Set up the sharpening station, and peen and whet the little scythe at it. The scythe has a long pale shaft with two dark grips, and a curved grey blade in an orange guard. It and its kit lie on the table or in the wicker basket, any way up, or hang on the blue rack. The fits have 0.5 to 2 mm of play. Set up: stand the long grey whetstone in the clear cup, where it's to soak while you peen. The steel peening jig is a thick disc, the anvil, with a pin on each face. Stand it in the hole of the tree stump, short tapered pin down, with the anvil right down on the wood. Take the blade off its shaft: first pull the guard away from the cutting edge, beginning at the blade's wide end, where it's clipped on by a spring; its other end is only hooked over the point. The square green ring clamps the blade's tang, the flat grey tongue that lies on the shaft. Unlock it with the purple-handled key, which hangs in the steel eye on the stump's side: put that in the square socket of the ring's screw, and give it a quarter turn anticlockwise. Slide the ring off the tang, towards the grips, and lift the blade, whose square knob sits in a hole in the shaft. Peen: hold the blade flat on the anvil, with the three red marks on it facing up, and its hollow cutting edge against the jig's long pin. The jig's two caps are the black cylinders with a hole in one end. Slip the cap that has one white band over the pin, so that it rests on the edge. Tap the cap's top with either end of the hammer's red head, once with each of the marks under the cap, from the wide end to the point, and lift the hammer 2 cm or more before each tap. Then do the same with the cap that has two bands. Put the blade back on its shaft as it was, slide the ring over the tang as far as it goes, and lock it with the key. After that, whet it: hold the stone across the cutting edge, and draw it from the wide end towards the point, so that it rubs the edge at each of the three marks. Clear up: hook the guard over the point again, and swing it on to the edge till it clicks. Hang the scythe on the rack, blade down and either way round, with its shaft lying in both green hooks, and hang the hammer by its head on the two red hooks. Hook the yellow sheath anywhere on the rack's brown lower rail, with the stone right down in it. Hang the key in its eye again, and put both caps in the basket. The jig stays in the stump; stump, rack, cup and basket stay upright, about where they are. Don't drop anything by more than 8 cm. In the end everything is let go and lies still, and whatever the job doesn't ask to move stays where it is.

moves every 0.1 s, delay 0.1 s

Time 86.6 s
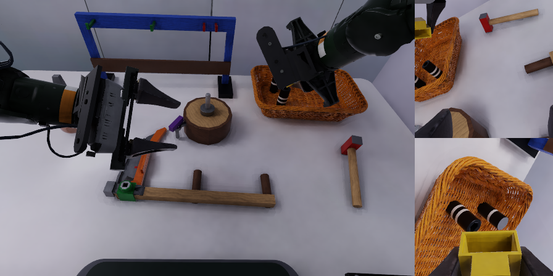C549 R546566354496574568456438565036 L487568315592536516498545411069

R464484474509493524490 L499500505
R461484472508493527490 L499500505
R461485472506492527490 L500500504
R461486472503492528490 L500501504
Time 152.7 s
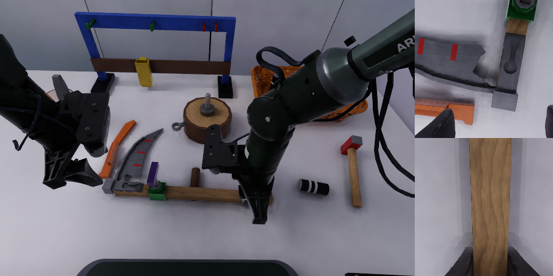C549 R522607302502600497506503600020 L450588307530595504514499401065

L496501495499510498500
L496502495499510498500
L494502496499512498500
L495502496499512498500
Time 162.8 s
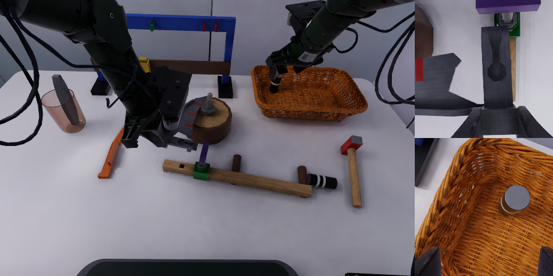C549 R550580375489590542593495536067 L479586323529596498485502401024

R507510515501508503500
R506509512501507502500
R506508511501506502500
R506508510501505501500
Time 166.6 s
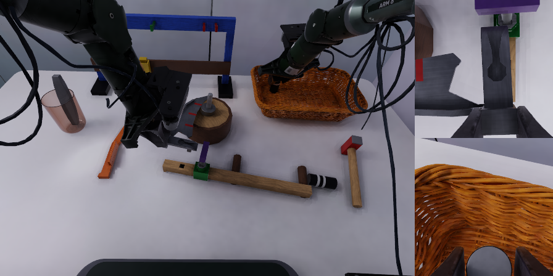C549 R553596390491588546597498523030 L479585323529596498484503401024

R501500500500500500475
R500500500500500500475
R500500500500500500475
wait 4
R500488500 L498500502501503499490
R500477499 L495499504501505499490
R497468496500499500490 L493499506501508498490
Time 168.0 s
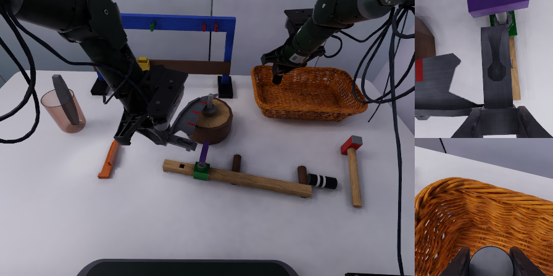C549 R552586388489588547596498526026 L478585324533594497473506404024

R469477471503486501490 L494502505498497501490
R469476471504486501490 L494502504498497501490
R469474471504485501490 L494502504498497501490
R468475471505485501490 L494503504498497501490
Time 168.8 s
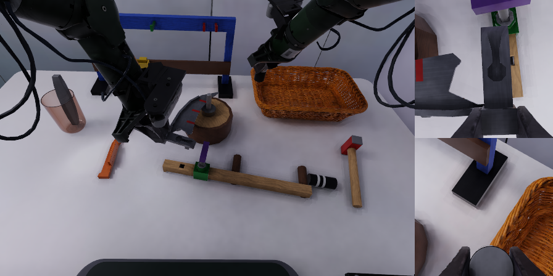C549 R533573371472584546583497555026 L478584325533594496472506404024

R469488470505485501490 L497502501
R468490469505485501490 L498501501
R469493469506485501490 L498501501
R470494470506485501490
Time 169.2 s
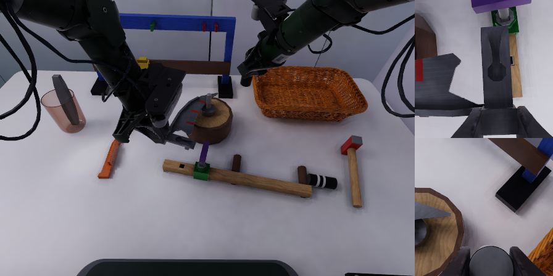C549 R522570361464582544573495568026 L478585324533594496473505404024

R479495479504490501490
R483495483503492501490
R485495484503493501490
R486496484503493501490
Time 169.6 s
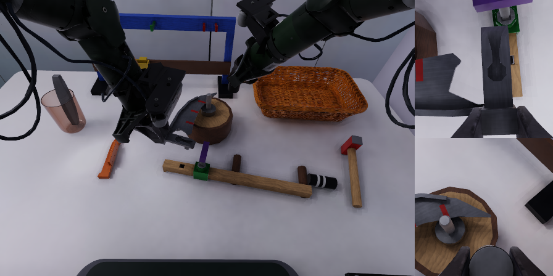C549 R515570355458580543564493576026 L478585325533594496474505404024

R486496485503493501490
R488496487502494501490
R490496489502495500490
R492496490502496500490
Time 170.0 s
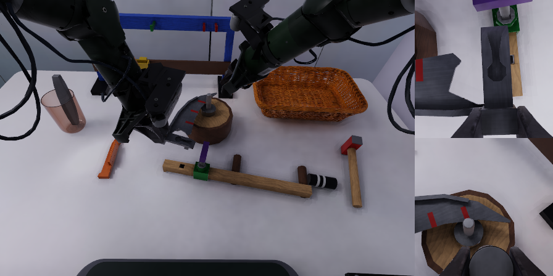C549 R512570351455579541559491581026 L477585325533594496474505404024

R492496489501496501490
R492496489501496501490
R493496490501497501490
R495497492
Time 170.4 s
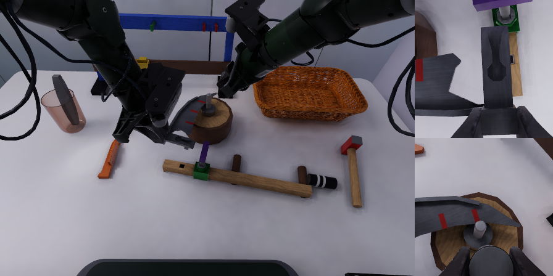C549 R509570350453578541556491583026 L477585325533594496474505404024

R497497494
R498497496
R498496496
R498496496
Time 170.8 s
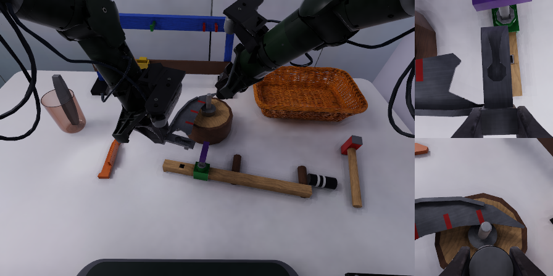C549 R509570349452578540555490583026 L477585325533594496474505404024

R498497496
R499499498
hold
hold
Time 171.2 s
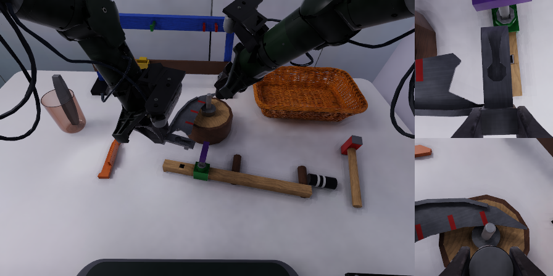C549 R508569348452578540554490583026 L477585325533594496474505404024

hold
R490499507501500501490 L501502499
R479498515503500502490 L502503499
R479503515502500502490 L503505499500500499490
R486509512 L503505499
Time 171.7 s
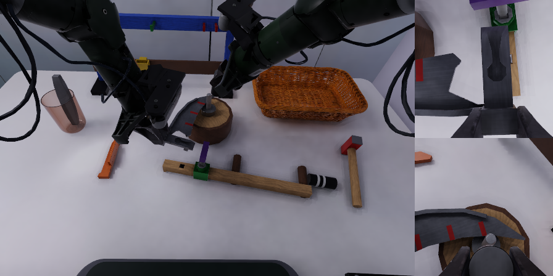C549 R505568350451576542554489584026 L477586324532594495474504404024

R494512506 L503505499
R497512504 L504505499500500498490
R498510503 L504503500
R498511502 L503502499
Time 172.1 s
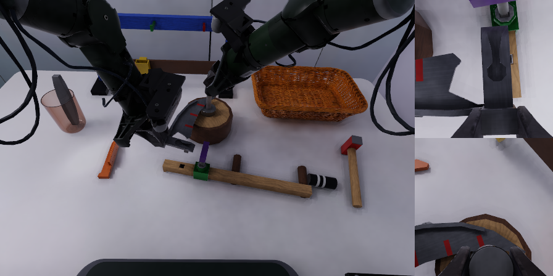C549 R503570352450575543555489583026 L477587324533594496475505403024

R499512501 L502501499
R499512501498499499490 L502501499
R499511501496499498490 L502501499
R499510501494500497490 L502501499
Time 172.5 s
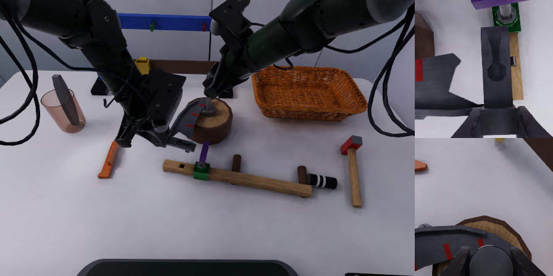C549 R502572352450575543555489583026 L478587324534594496475505403024

R499508502493500497490
R499507501492500497490
R498508501492499497490
R499508501491499496490
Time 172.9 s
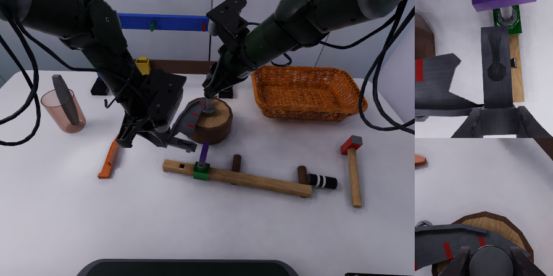C549 R502573353452579539555492583026 L478588324534594496475505403024

R499508501491499496490
R500508501491500496490
R500511500491500496490
R500514500491500496490
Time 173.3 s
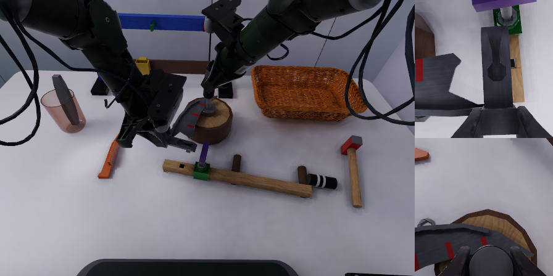C549 R502573354454582533554496584026 L478588324534594496475505403024

R500518500492500497490
R500520500494500497490
R501517499496500498490
R501515499497500499490
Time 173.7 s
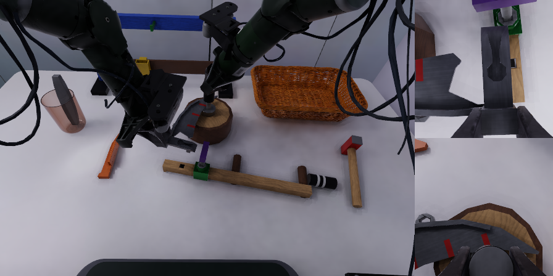C549 R502577354457585529554499584026 L478588324534594496475506403024

R501515499
R501517499
R501517499
R501513499
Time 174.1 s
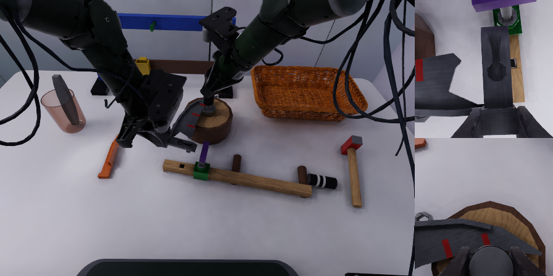C549 R501579354457585529554499584026 L478588324534594496475506403024

R501510499
R501509499
R501508499
R501508499
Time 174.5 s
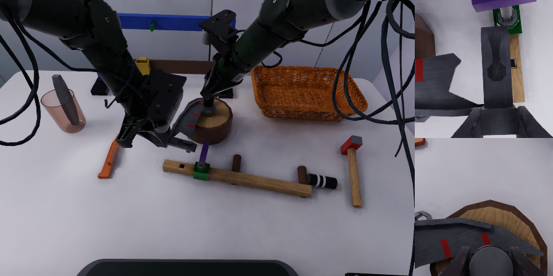C549 R501580354457586528554499584026 L478588324534594496475506403024

R501507499
R501504499
R501502498
R500502498
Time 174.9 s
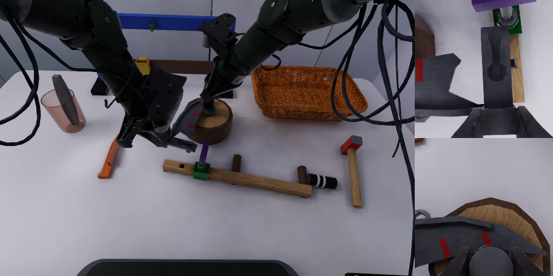C549 R501582354457586528554500584026 L478588324534594496474506403024

R500501498
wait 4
R500501499499500499520
R500501499500500499520
R501501499500500500516
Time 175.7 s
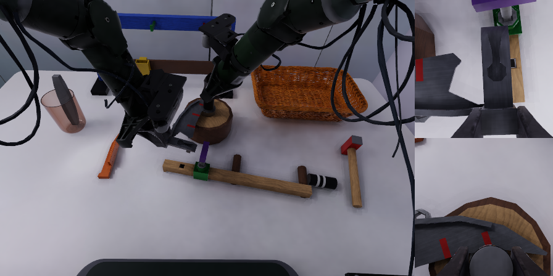C549 R502582354457586527554501584035 L478588324534594496474506403024

hold
hold
R499498502
R499498502
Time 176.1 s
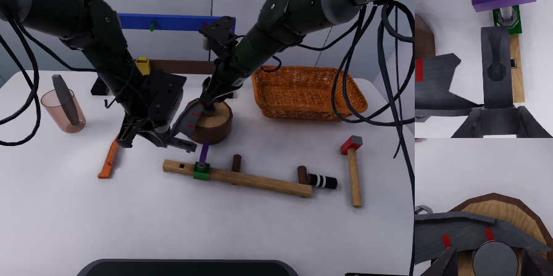C549 R502582353457587526554501584044 L478588324534594496474506403024

R500498502
R500498502
R500498502
R500498502
R500499501
R500499501
R505486497
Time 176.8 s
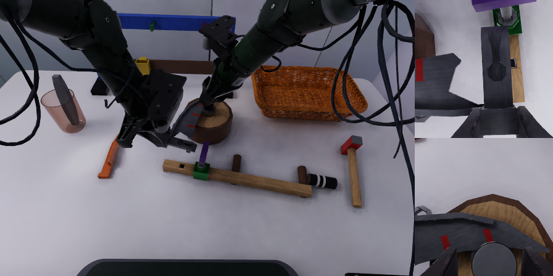C549 R502582353457586527554501584044 L478588324534594496475506403024

R511473493
R512473491
R523480487498504499506
R533491482498509498506
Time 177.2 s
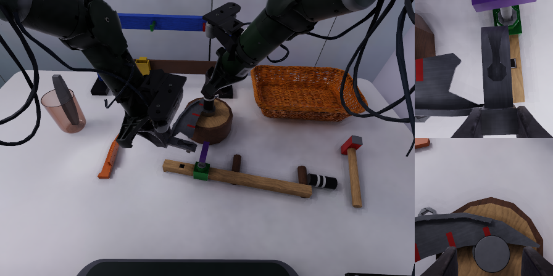C549 R504575352456585529554499584045 L478588324534594496475506403024

R535497481497511497500
R537502483499513497500
R538506486500515498500
R541509486501517499500
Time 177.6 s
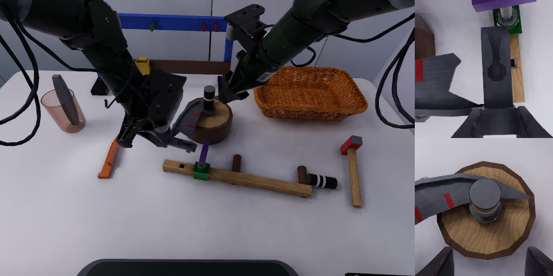C549 R514575346462587531563500577049 L478588324534594496475506403024

R529506491501512499500
R529506491502512499500
R532506490503514499500
R539509487503516500500
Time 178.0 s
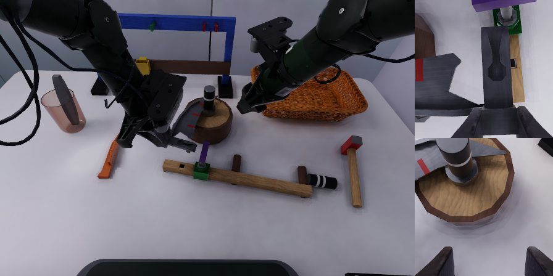C549 R525578341468588537574499567049 L478588324534594496475506403024

R529506491502512500500
R529506491503512500500
R532506489503514500500
R538508487503516500500
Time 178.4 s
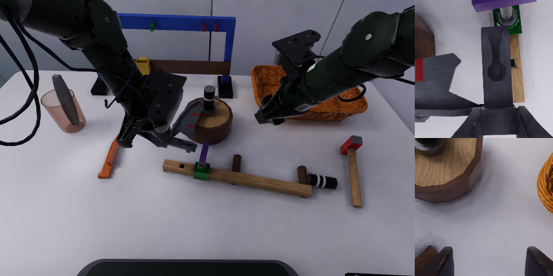C549 R535581337475587543583497556049 L478588324534594496475506403024

R540509486503517501500 L501499499499500500490
R540510486504518501500 L502498498497500501490
R538509486504517501500 L503497497496500501490
R538509486504518501500 L504497503497500501490
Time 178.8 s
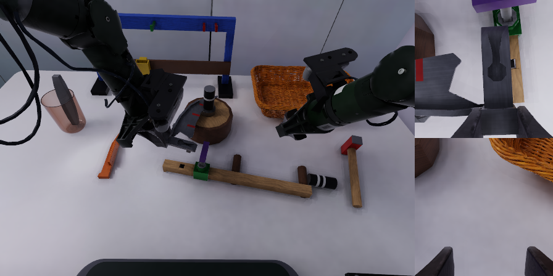C549 R548584331483586549592496539049 L478587324534594496475504403024

R539508486504518501500 L504498510
R535507487504516501500 L504499513
R535508487504517501500 L504500516500502501490
R537508486504519502500 L505500518
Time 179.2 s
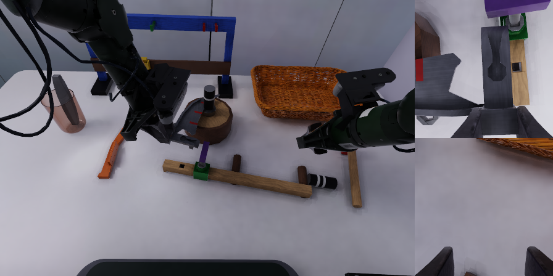C549 R560588326492584554598495521049 L480586327534594493475502403024

R532507488504517502500 L504500516
R533507487503519503500 L504500517
R534507487503519502500 L504500518
R529506489503516502500 L503500517
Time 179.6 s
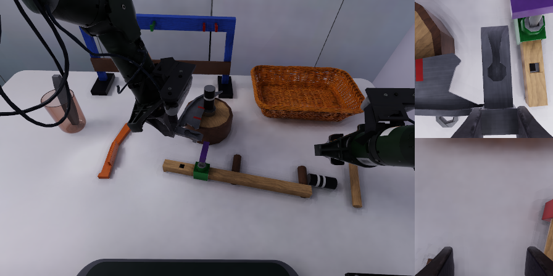C549 R571591321502582557600497500049 L482586331534594493474502403024

R526506490503514502500 L503500516
R523505491502514502500 L502500515501501500490
R521506491502512502500 L502500514
R518507491500510501500 L501500513
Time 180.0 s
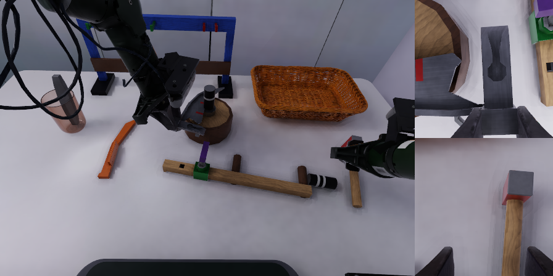C549 R580592318511580558599499483049 L483587336534594492473501404024

R513506493500508502500 L501500511
R506505496499504501500 L501500511
R502504497 L502501512
R500503498 L502501513
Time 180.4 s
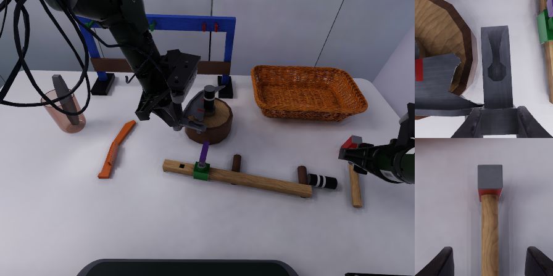C549 R584593316515580558597500475049 L484587338534594492473501404024

R500503498 L503503512503500500490
R500503498 L504504511504499499490
R500503498 L504505509504499499490
R500503498 L503504507503500499490
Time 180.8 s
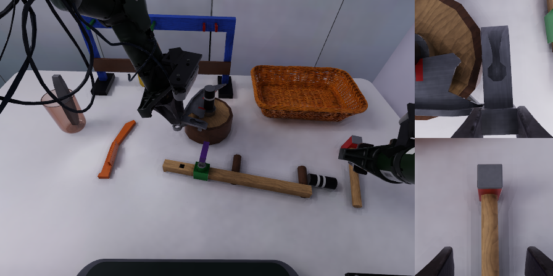C549 R584593316515580558597500475049 L484587340534594492473502404024

R500502498 L502503505503501500490
L501502504
L502502504
L502503504
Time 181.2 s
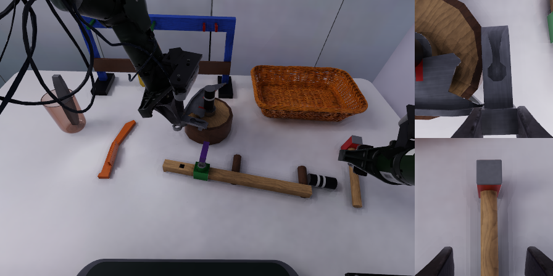C549 R584594316515581557597500475049 L484587340534594493473502404024

L502503504
L502503504
L502503504
L501502504
L501502503
L501502502
L501502501
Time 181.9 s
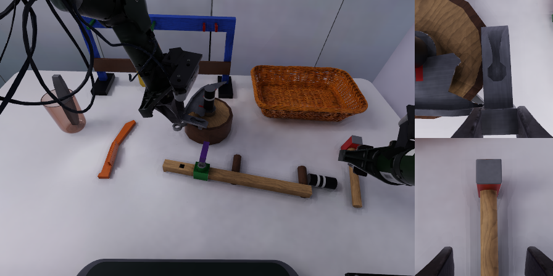C549 R584594316515581557597500475049 L484587341534594495473504404024

hold
hold
hold
R502509507501500500481
R503516512501500500481
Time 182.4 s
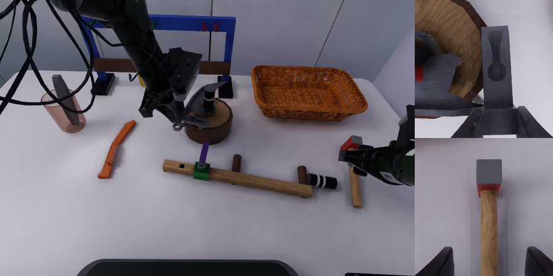C549 R584594316515581557597500475045 L484587341534594495473504404024

R503515514501500500489
R503512515
R504509516
R504508516
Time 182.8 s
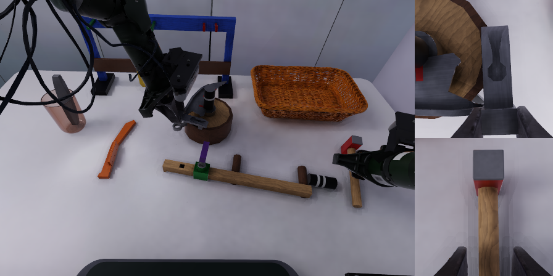C549 R585600318515582556597500475030 L484587341534594495473504404024

R503505514
R502504512
R502503511
R503504511
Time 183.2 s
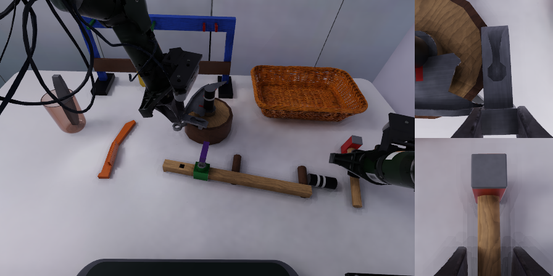C549 R585603321515581556597500475030 L484587341534594495473504404024

R503504512
R502503511
R502501509
R501499507
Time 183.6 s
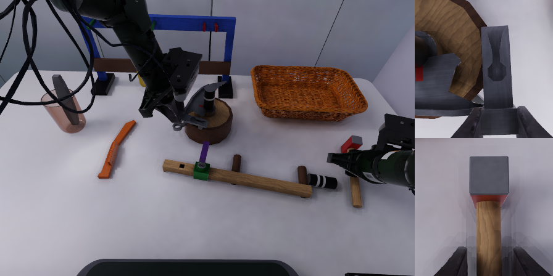C549 R586605322515581556597500475030 L484587341534594495473504404024

R501498506
R501498506
R501498506
R501498505
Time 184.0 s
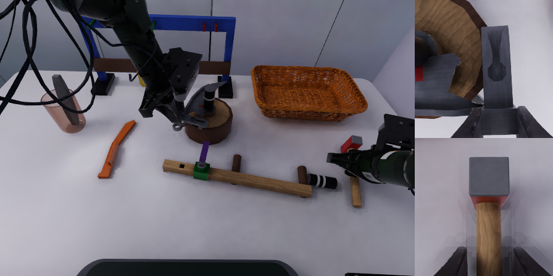C549 R586605323515581556597500475030 L484587341534594495473504404024

R501498504
R500499502
hold
hold
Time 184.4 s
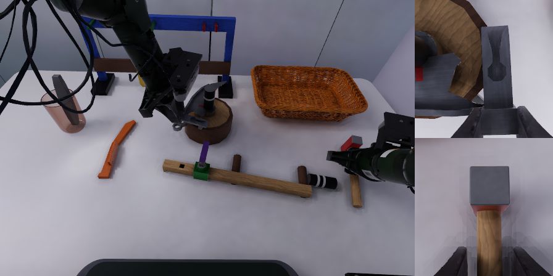C549 R586605324515581557597500475030 L484587341534594495473504404024

hold
R500500500501500500470
R500500500501500500470
R500500500500500500484
R500500499500500500485
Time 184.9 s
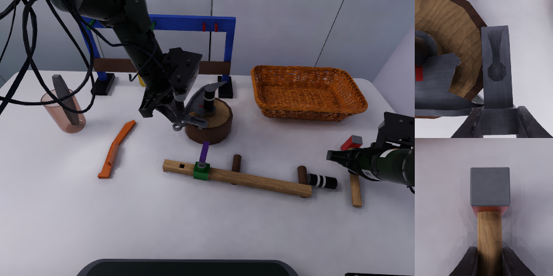C549 R586605324515580558597500475016 L484587341534594495473504404024

R500500499500500500485
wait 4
R500487500
R500475500
R493468501500497500490
R486466504499494500490
